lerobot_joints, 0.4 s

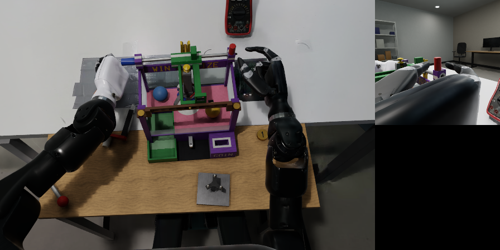R joints -40 -1 -14 8 1 22 1, 596 -126 225, 58 77 27, 80 -60 -2, 27, tips -6 87 168, -6 138 177, -16 97 119, -34 98 119, -51 98 109. L joints -64 34 -61 23 81 6 -29, 638 218 83, 53 53 -66, 77 -63 12, 38, tips -14 89 170, -15 151 177, 1 103 122, 22 107 121, 38 110 118. Camera 149 -7 872, 40 1 -92, -3 -100 -3
{"right_j1.pos": -39.8, "right_j2.pos": -0.7, "right_j3.pos": -13.7, "right_j4.pos": 8.0, "right_j5.pos": 1.2, "right_j6.pos": 21.5, "right_j7.pos": 0.7, "right_grip.pos": 28, "right_thumb_x.pos": -5.7, "right_thumb_y.pos": 87.4, "right_thumb_z.pos": 168.5, "right_index_x.pos": -5.8, "right_index_y.pos": 138.2, "right_index_z.pos": 176.9, "right_middle_x.pos": -16.3, "right_middle_y.pos": 96.5, "right_middle_z.pos": 119.3, "right_ring_x.pos": -34.0, "right_ring_y.pos": 97.6, "right_ring_z.pos": 119.1, "right_little_x.pos": -50.8, "right_little_y.pos": 97.8, "right_little_z.pos": 108.7, "left_j1.pos": -63.5, "left_j2.pos": 33.9, "left_j3.pos": -61.0, "left_j4.pos": 23.0, "left_j5.pos": 81.0, "left_j6.pos": 5.7, "left_j7.pos": -28.7, "left_grip.pos": 40, "left_thumb_x.pos": -14.4, "left_thumb_y.pos": 89.4, "left_thumb_z.pos": 170.5, "left_index_x.pos": -15.1, "left_index_y.pos": 151.0, "left_index_z.pos": 177.2, "left_middle_x.pos": 1.1, "left_middle_y.pos": 103.1, "left_middle_z.pos": 121.6, "left_ring_x.pos": 21.8, "left_ring_y.pos": 106.8, "left_ring_z.pos": 120.8, "left_little_x.pos": 37.6, "left_little_y.pos": 109.9, "left_little_z.pos": 117.7}

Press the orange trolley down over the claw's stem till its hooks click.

{"right_j1.pos": -40.1, "right_j2.pos": -0.6, "right_j3.pos": -13.8, "right_j4.pos": 7.9, "right_j5.pos": 1.2, "right_j6.pos": 21.0, "right_j7.pos": 0.3, "right_grip.pos": 34, "right_thumb_x.pos": -5.7, "right_thumb_y.pos": 87.9, "right_thumb_z.pos": 168.3, "right_index_x.pos": -5.8, "right_index_y.pos": 137.5, "right_index_z.pos": 176.7, "right_middle_x.pos": -16.3, "right_middle_y.pos": 96.6, "right_middle_z.pos": 119.3, "right_ring_x.pos": -33.9, "right_ring_y.pos": 97.6, "right_ring_z.pos": 119.0, "right_little_x.pos": -50.8, "right_little_y.pos": 97.8, "right_little_z.pos": 108.7, "left_j1.pos": -63.5, "left_j2.pos": 33.9, "left_j3.pos": -61.0, "left_j4.pos": 23.0, "left_j5.pos": 81.0, "left_j6.pos": 5.7, "left_j7.pos": -28.7, "left_grip.pos": 45, "left_thumb_x.pos": -14.3, "left_thumb_y.pos": 90.0, "left_thumb_z.pos": 170.4, "left_index_x.pos": -15.1, "left_index_y.pos": 150.3, "left_index_z.pos": 177.2, "left_middle_x.pos": 1.1, "left_middle_y.pos": 103.1, "left_middle_z.pos": 121.5, "left_ring_x.pos": 21.8, "left_ring_y.pos": 106.8, "left_ring_z.pos": 120.8, "left_little_x.pos": 37.6, "left_little_y.pos": 109.9, "left_little_z.pos": 117.7}
